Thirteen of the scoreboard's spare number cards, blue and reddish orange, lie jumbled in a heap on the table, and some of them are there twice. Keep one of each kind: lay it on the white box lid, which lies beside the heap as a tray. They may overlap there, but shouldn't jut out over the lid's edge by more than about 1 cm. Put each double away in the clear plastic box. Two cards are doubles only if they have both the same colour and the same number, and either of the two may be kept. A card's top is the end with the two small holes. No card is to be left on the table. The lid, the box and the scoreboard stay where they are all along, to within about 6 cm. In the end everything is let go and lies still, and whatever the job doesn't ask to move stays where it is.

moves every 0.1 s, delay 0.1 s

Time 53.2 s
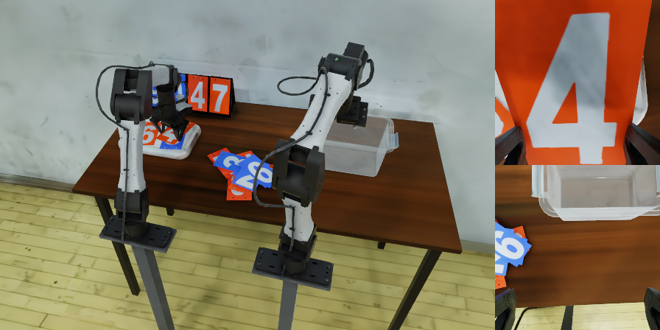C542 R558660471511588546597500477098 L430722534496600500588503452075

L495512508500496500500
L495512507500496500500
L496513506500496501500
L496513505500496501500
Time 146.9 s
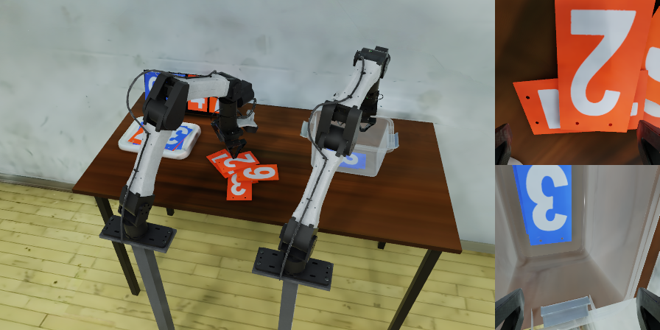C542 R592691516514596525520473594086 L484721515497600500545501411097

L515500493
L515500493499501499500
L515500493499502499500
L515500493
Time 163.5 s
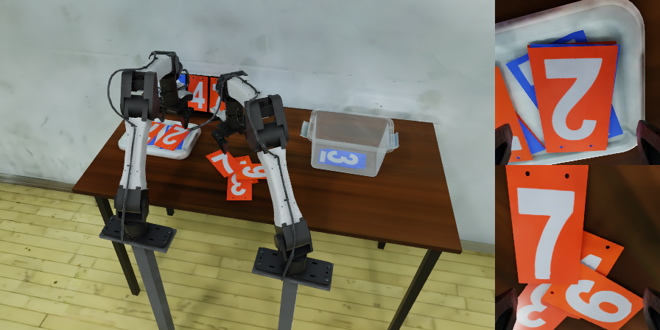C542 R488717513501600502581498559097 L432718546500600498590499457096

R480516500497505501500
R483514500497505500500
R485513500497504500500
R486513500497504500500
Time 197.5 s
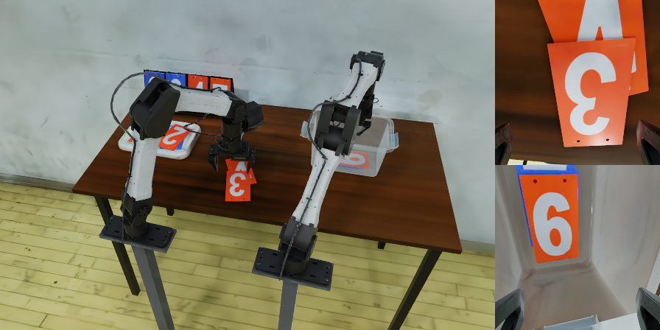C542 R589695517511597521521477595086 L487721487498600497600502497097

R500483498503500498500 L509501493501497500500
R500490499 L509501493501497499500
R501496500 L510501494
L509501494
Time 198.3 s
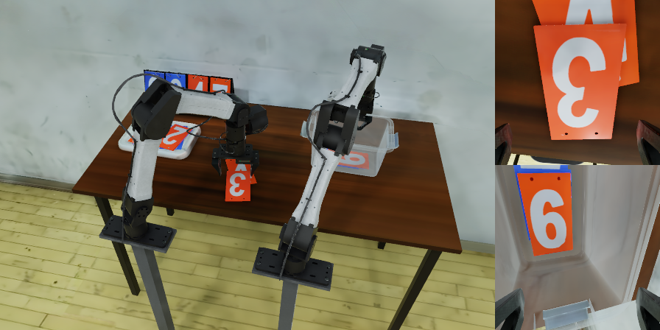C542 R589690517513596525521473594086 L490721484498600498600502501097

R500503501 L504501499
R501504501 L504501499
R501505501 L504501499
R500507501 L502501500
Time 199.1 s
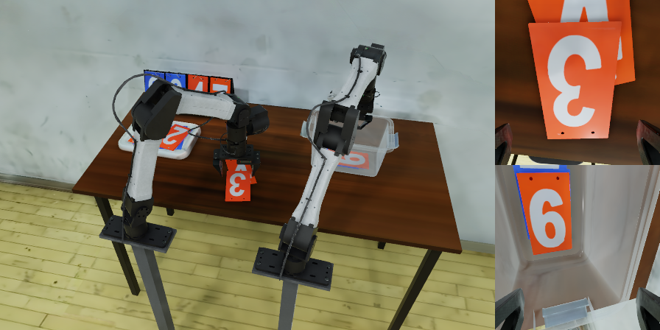C542 R589689517514596525521473594086 L491721483499600498600501501097

R500505500
hold
hold
hold
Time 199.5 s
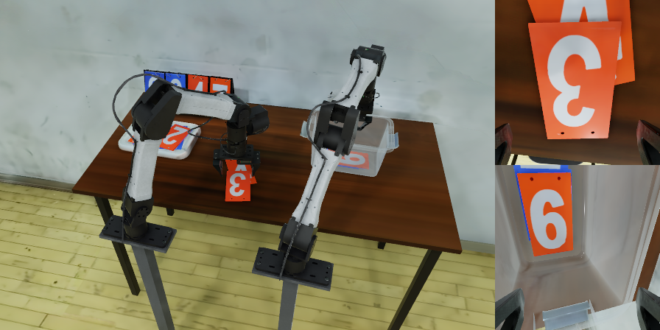C542 R589691517513596524521474594086 L491721484499600498600501501097

hold
hold
hold
R500498500
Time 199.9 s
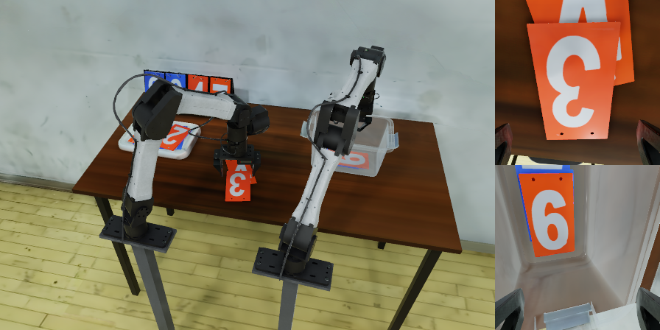C542 R589691517513596523521474594086 L491721484499600498600501501097

R500498500
R500497500 L500511500
R500498500 L500520500
R500498500 L496526498500499502500
R500498500 L490527494498499505500
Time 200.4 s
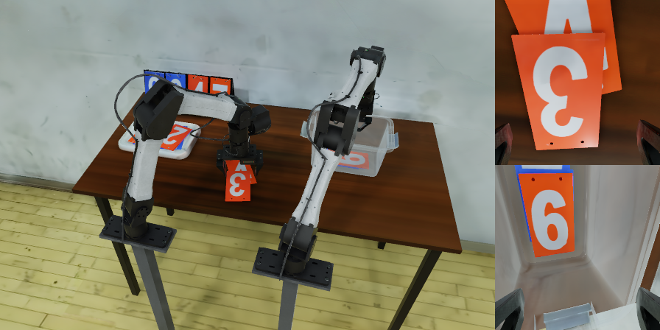C542 R589691517513596523521474594086 L494725485502600501600498501097

R500498500 L489522494498500505500
R499498500 L490518495499500504500
R499498500 L490516495499500504500
R500498500 L489516495499500504500
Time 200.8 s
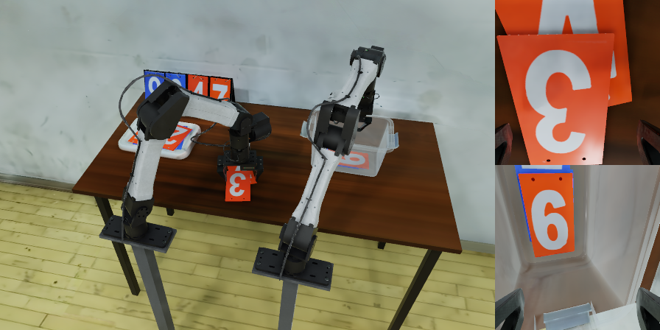C542 R589691517513596523521474594086 L494729485501600500600499501097

R500498500 L489517495499500504500
R500498500 L489516495499500504500
R500498500 L489516495499500504500
R500498500 L489514495498500504500
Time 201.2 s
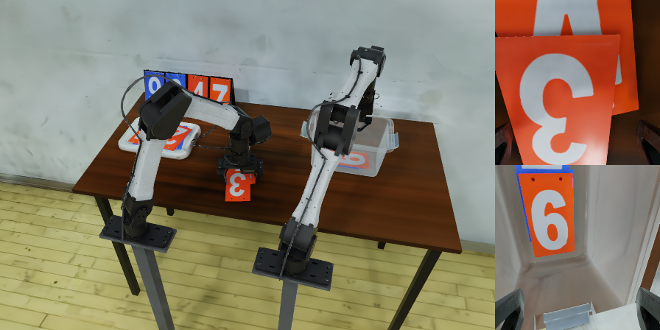C542 R589691517513596523521474594086 L494732485501600501600499501097

L489511495498500504500
L490508495499500503500
L490507495499500503500
L490506495499500503500
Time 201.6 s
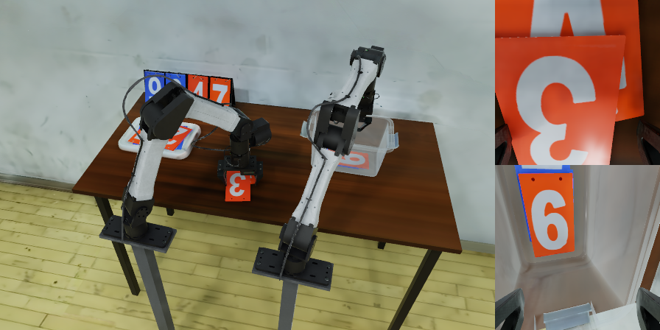C542 R589691517513596523521474594086 L493734485500600500600500501097

L492503497
L494502498
L494502498
L494502498
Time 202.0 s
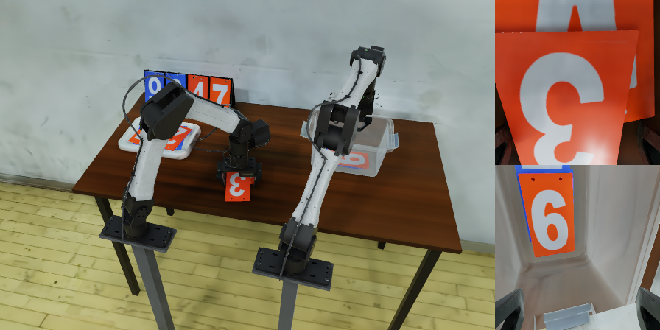C542 R589691517513596523521474594086 L492735484500600500600500501097

L495502498
L496502499
L497502499
L497502499
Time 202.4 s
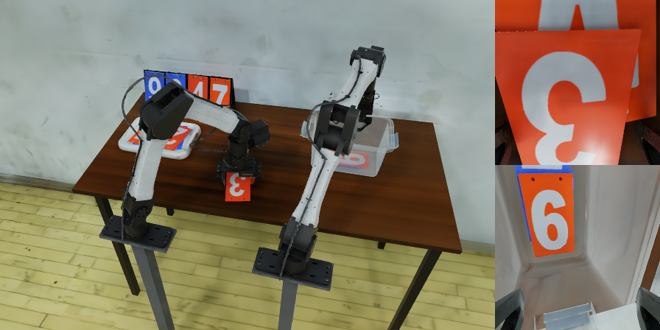C542 R589691517513596524521474594086 L492735484500600500600500501097

L497502499
L498502499
L498502500
L498502500
L498502500
L498502500
L498502500
L498502500
L498502500
L498502500499500501495
L498502500499500501495
L499502500499500501494
L499502500499500501494
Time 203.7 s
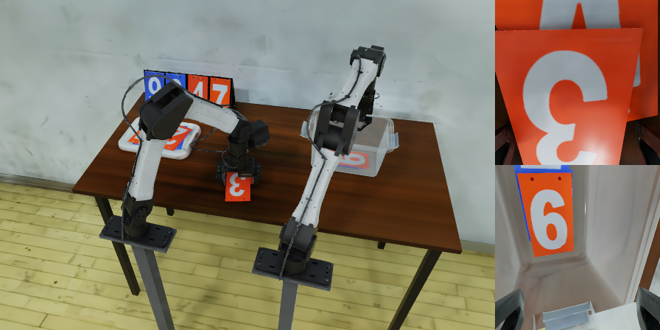C542 R589691517513596524521474594086 L492735484500600500600500501091

L499502500500500501494
L499501500500500501494
L499501501500500501494
L499502501500500501494
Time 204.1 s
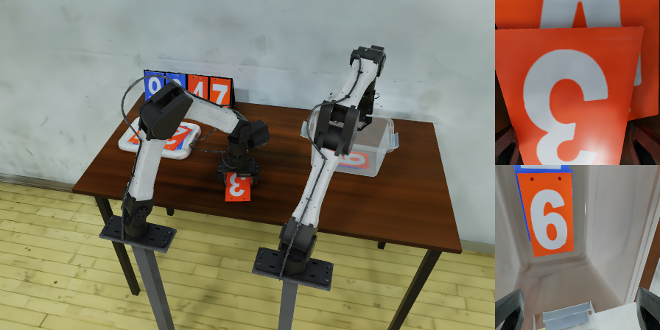C542 R589691517513596524521474594086 L492735484500600500600500501083

L499502501500500501494
L499502501500500501494
L499501501500500501494
L499501501500500501494
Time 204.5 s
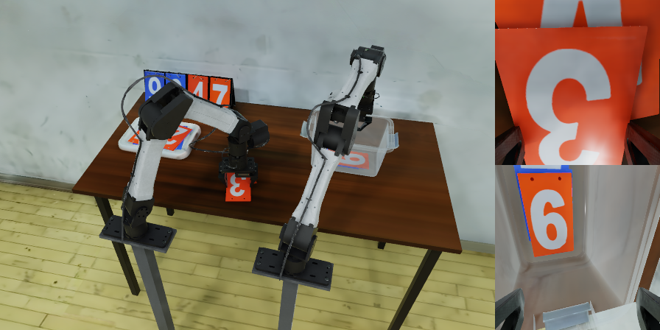C542 R589691517513596524521474594086 L492735484500600500600500501075

L499502501500500501494
L499502501500500501495
L499501501500500501495
L501495502501500499507
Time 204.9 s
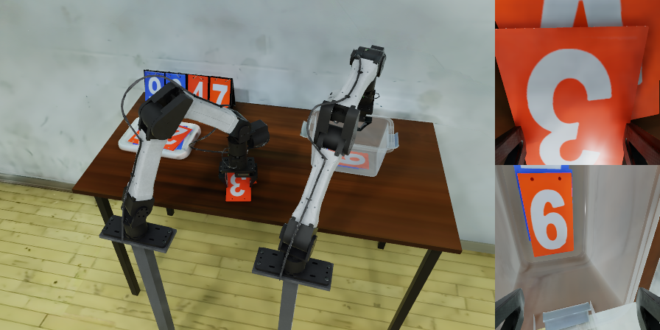C542 R589691517513596524521474594086 L492735484500600500600500501075

L503489503502500497500
L506474505505500493500
L509460507508500489500
L512461508507500489500
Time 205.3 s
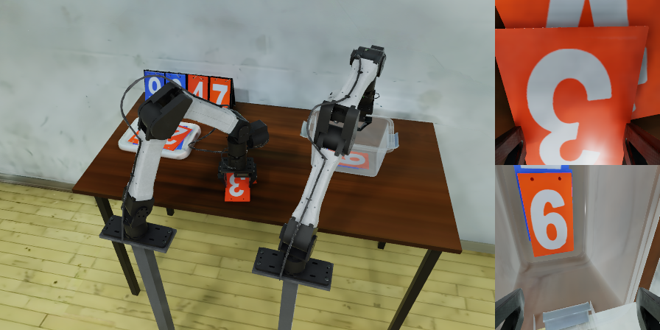C542 R589691517513596524521474594086 L490733483499600501600501501075

L515466509506500489500
L514475507504500491500
L514478506504500491500
L514478506504500491500
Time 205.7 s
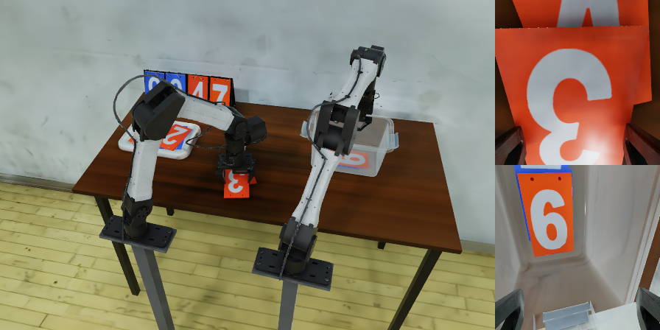C542 R589691517513596524521474594086 L490730484501600504600499501075

L514478506503500491500
L512481505503500493500
L511486504502500494500
L509491502501500496500
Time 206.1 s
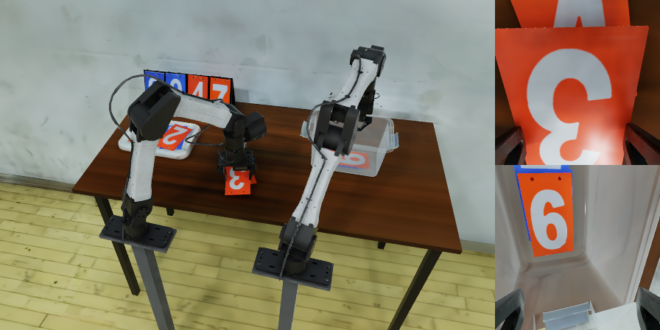C542 R589691517513596524521474594086 L492726485506600506600494501075

L506494501500500497500
L505497501
L503499500
hold
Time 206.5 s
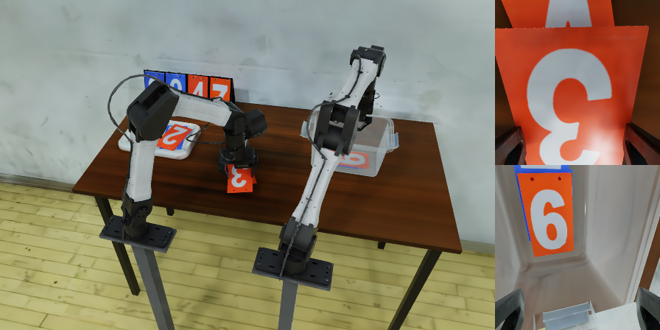C542 R589691517513596524521474594086 L493725485508599506600492501075

hold
hold
L488499509
L476499518499500501500
L466499524
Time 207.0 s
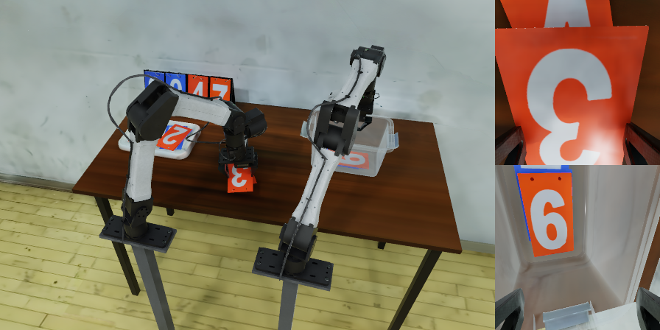C542 R589691517513596524521474594086 L492724488509599507600490502075

L469503517499502503500
L466506512498504504500
L462507512497505504500
L457507516496504505500
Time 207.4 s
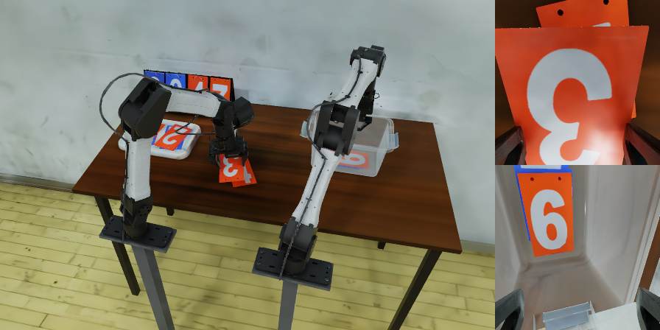C542 R589691517513596524521474594086 L483722496510599508599490504075

L465507511497504504500
L467507510497505504500
L464506511496506504500
L459506515496505504500
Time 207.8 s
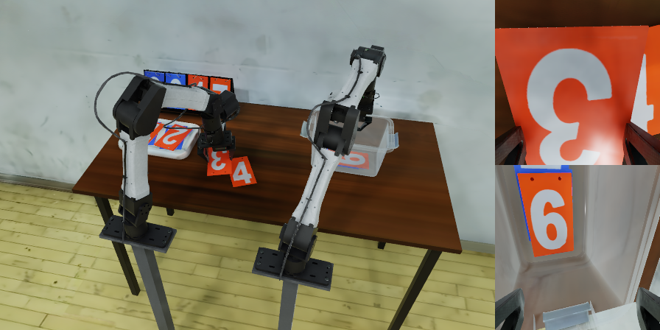C542 R589691517513596524521474594086 L473722504509599507600491504075

L467505511497505503500
L470504512497505503500
L468504514497505503500
L464503520497505503500
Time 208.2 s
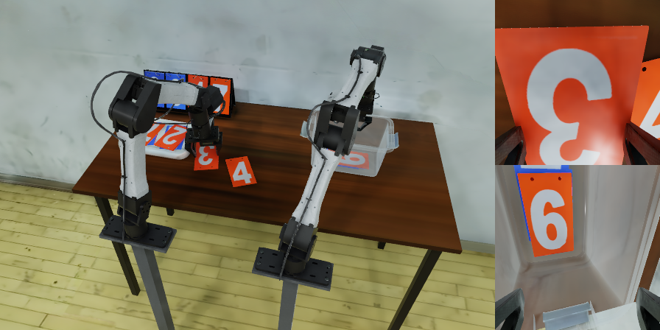C542 R589691517513596524521474594086 L462722509507600505600493503075

L472504516497505502500
L473507516497505503500
L470511516495505503500
L464512520494505504500
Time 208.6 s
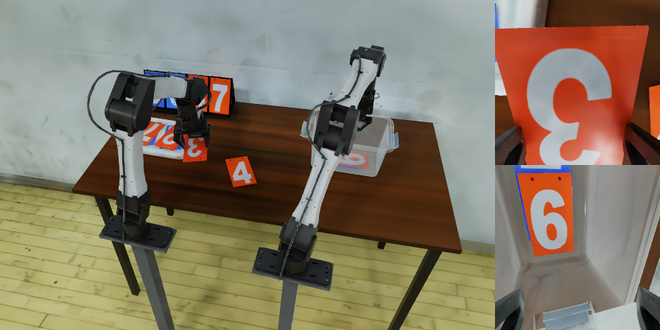C542 R589691517513596524521474594086 L452719517506600508600493503075

L471512514495505503500
L473511514495505503500
L470511516495505503500
L464511521495504503500
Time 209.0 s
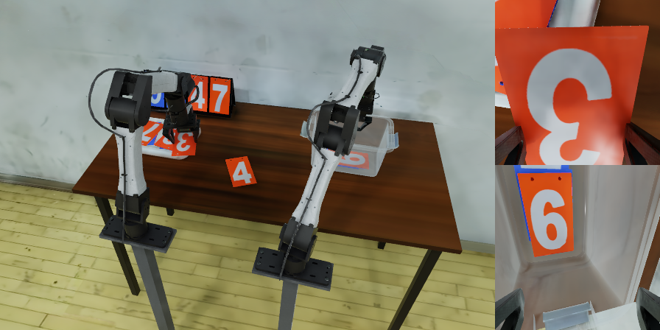C542 R589691517513596524521474594086 L442719524505600506600495502075

L471513515495504502500
L472512514494505502500
L470512515494505502500
L465512520495504503500
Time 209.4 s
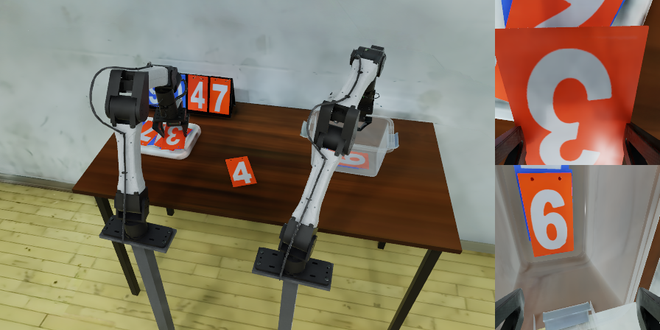C542 R589691517513596524521474594086 L432718531504600505600496501075

L472514514495504502500
L473514514494504502500
L470513516494504502500
L464514521494504502500
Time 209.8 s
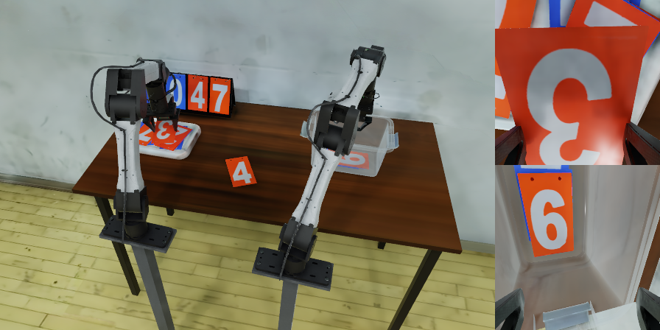C542 R589691517513596524521474594086 L423717538503600505600497501075

L470515514494503502500
L471517513494504502500
L472517513494504502500
L471518515495504502500
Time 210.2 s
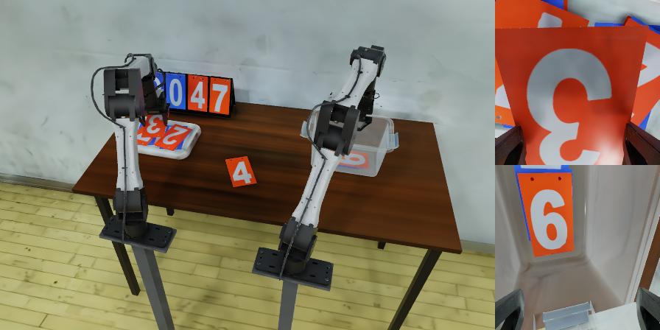C542 R589691517513596524521474594086 L414717545503600504600497500075

L473519511494503503500
L482518505494503502500
L488523502494503502500
L491527499494503501500
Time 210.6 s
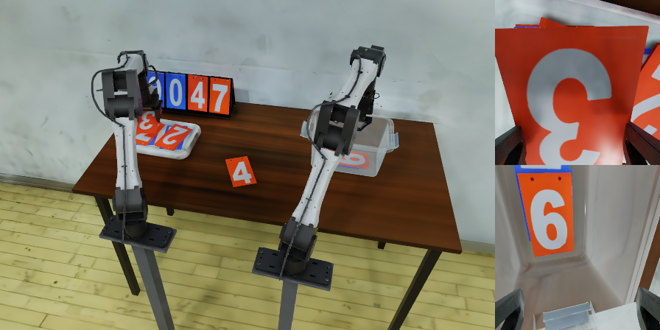C542 R589691517513596524521474594086 L408717549501600504600499499075

L492530498494502501500
L492530497494501501500
L492529497494501501500
L493530495493501501500
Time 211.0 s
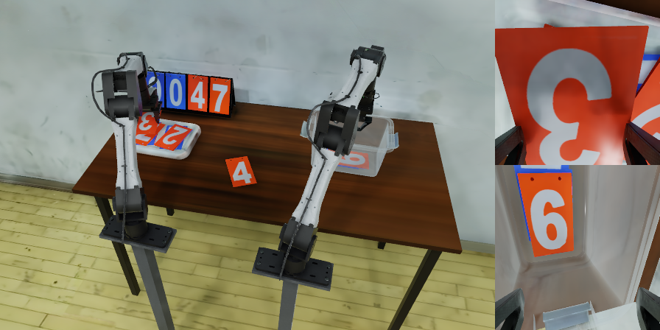C542 R589691517513596524521474594086 L407719550501600504600499499075

L492532494493501501500
L493531495493501501500
L494529492493501501500
L495528491493501501500
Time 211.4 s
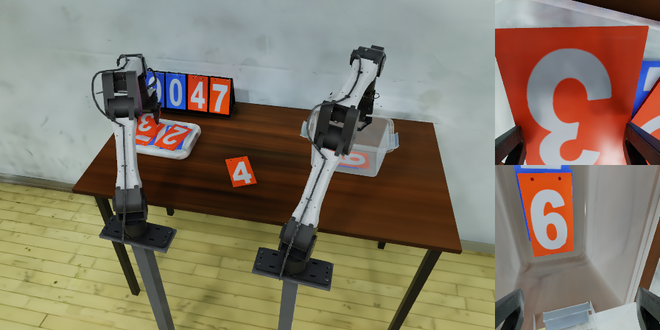C542 R589691517513596524521474594086 L406722551501600505600499499075

L495526491493501501500
L495525490492501501500
L495524490492501501500
L496524490492501501500
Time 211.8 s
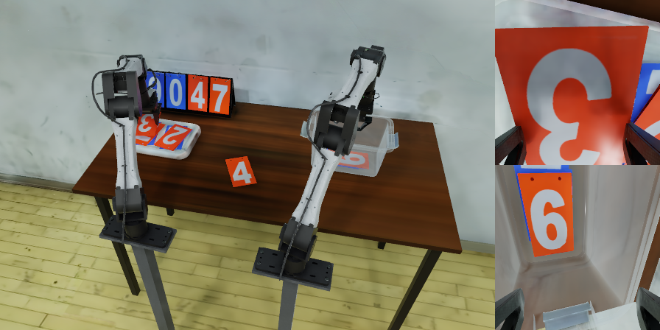C542 R589691517513596524521474594086 L405723552500600504600500498075

L497521491493501500500
L498513493495501500500
L499505496
L500501498
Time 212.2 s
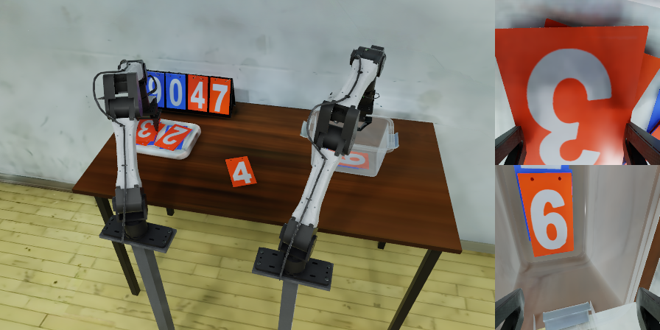C542 R589691517513596524521474594086 L404728550500600499600500498075

hold
hold
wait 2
R485500498500504502511 L500500500500500500523
R470500496499508504511 L500500500500500500523
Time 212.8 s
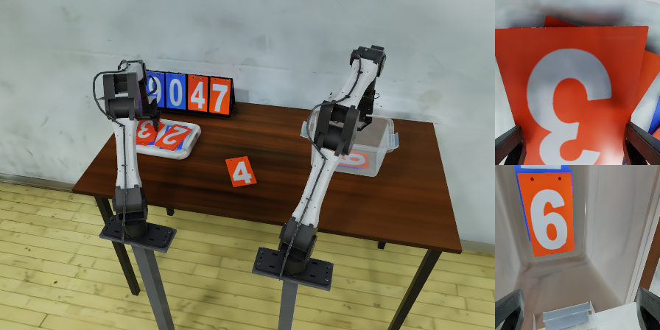C542 R588691517513596523521474594091 L404728550500600499600500497085

R458500495499512506505 L500500500500500500512
R464501498500511505500
R466504497499513505500
R465508495497515506500
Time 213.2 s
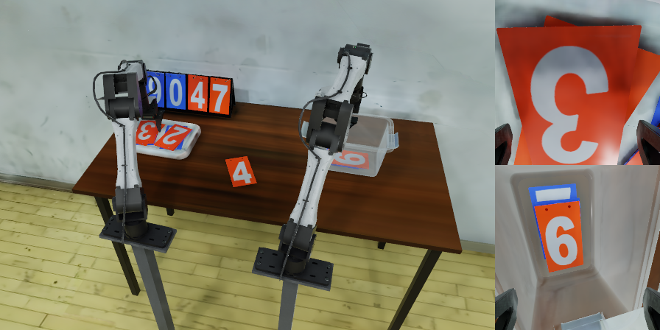C542 R576689515510597523530475592096 L404728550500600499600500497097

R458508494497516506500
R467507496498513505500
R467505496498514504500
R466506495497516505500
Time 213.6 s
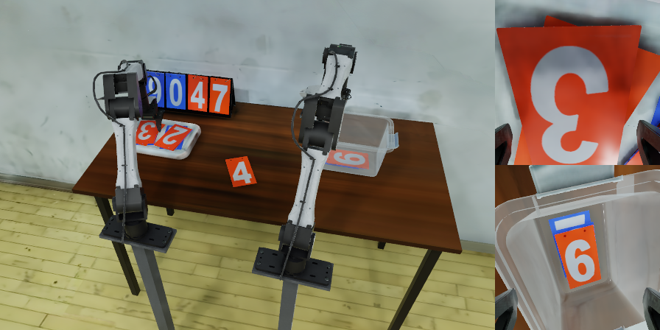C542 R564689513507598520541479589096 L404728550500600499600500497097

R459507494496517506500
R467508494497514505500
R467508492496515504500 L500493500
R464508490495516505500 L501487500
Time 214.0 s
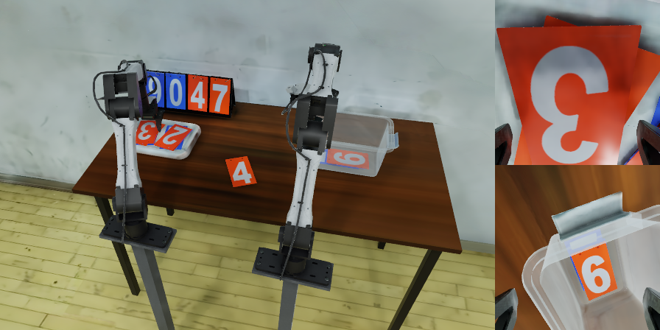C542 R553689513505598518553482583096 L404728549500600498600500497097

R457509491495517505500 L500480503
R466509492496514504500 L499480509504500500500
R468512492496515504500 L499478511505500500500
R466515490495516504500 L499476509505500500500
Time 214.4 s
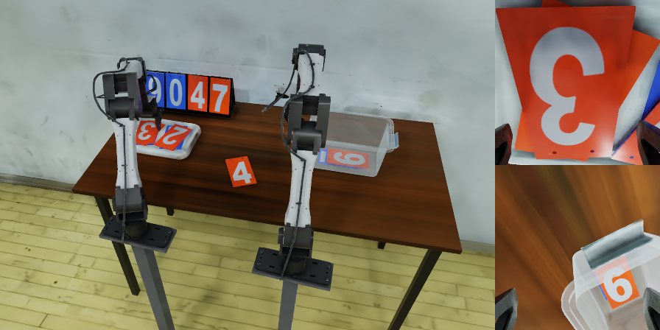C542 R541690511503599515563487577096 L405724547501600495600499497097

R459518490494518505500 L499474509505500500500
R468516493496515504500 L499479509505500500500
R470519494496516503500 L499484510505500500500
R469523494496517503500 L500489508504500500500
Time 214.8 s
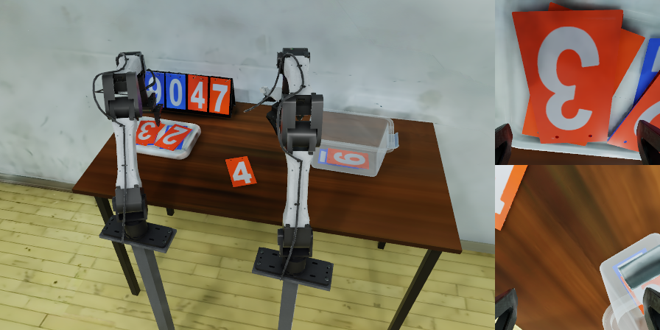C542 R530693509501599510573492568096 L405720548500600496600499497097

R462527493496517503500 L500491508504500500500
R470523494496514502500 L500492508504500500500
R473524493496515502500 L500492507504500500500
R472528494496516501500 L500492507504500500500
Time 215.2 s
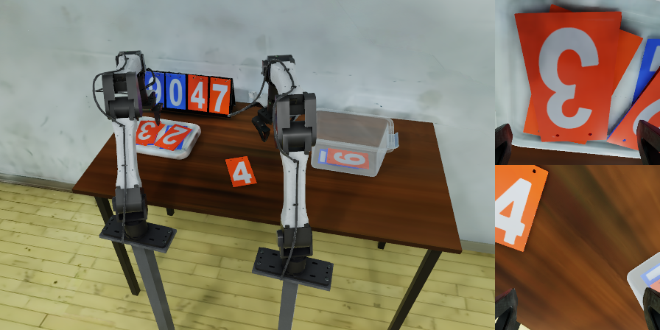C542 R520699507500600508581495559096 L404719548500600496600500497097

R467535492495517501500 L500494506
R474529493495514501500 L500495504
R475532492494515500500 L500496502
R474537493494516500500 L500497502
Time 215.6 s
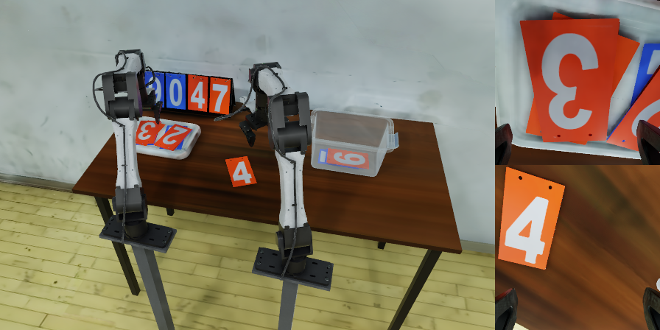C542 R511704506500600507587497549096 L404718549500600498600500497097

R469543491493516500500 L500497502
R475541491492513500500 L500498501
R480540491491513499500
R482538493492512499500
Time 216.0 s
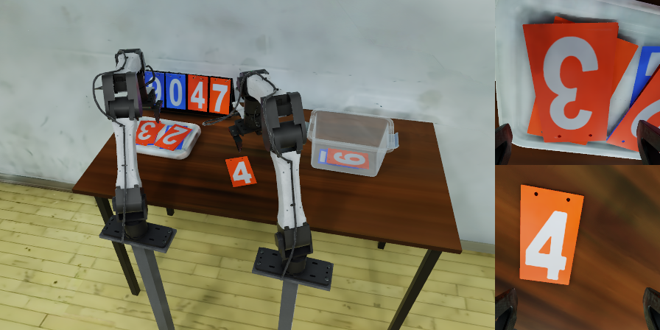C542 R502710505499600506592498538096 L404718549500600499600500497097

R482537493493511499500
R484535492493509499500
R487532491493508499500
R490530492493507499500
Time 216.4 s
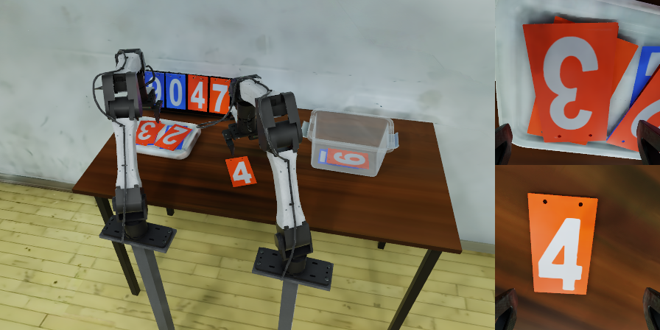C542 R497715504499600505595499530096 L404718549500600499600500497097

R491530492493506499500
R491530493493505499500
R491529492493504499500
R491529492494504498500
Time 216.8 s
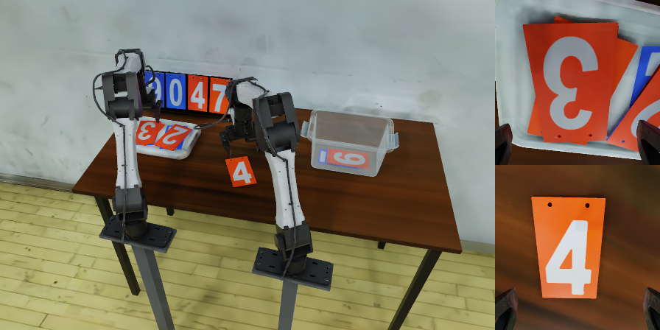C542 R495717504499600503597500526096 L404718549500600499600500497097

R492526493494503498500
R495525493494502498500
R498524493494502498500
R499522494495501498500
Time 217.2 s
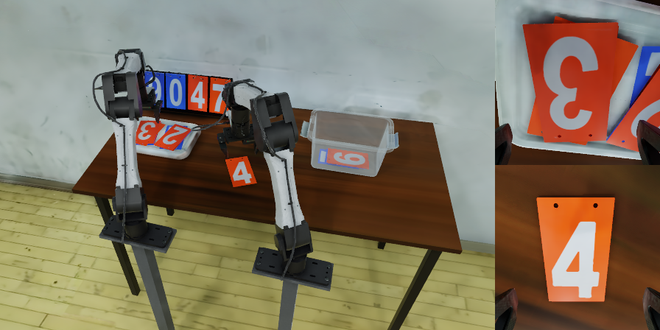C542 R494718504499600502597500524096 L404718549500600499600500497097

R499521494495501498500
R499521494495501498500
R499519494495501499500
R499512496497500499500
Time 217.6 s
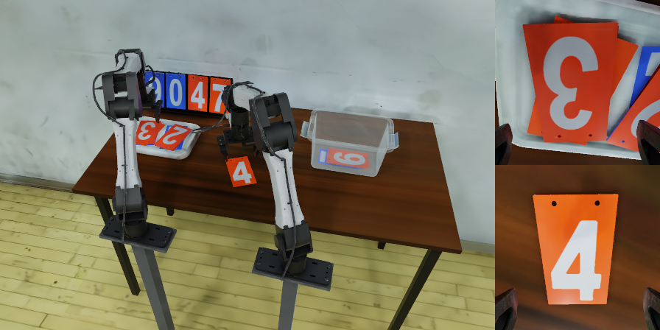C542 R494722502501600499597500524096 L404718549500600499600500497097

R499505498
hold
hold
hold
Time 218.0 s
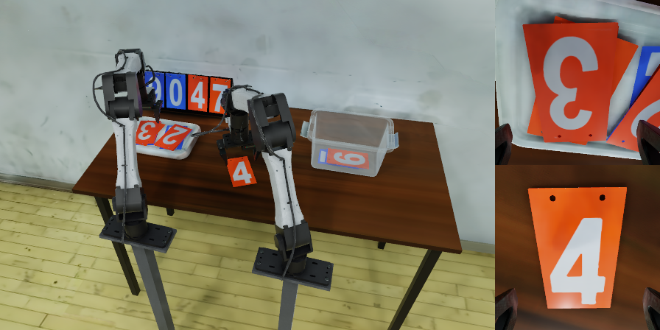C542 R493724502501600498597500524096 L404718549500600499600500497097

hold
R500508500
R500516500
R500520499500500499500
R500519498
